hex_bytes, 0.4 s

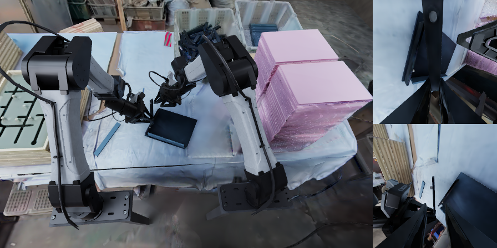R -97 653 491, -71 70 -4, 70 71 5, 36. L -134 677 419, 67 74 4, 73 -67 9, 18. Camera 768, 3 86 51, 100 -4 0

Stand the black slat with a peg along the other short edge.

800800800800800800A307F18037FC80C7F87F0FFF
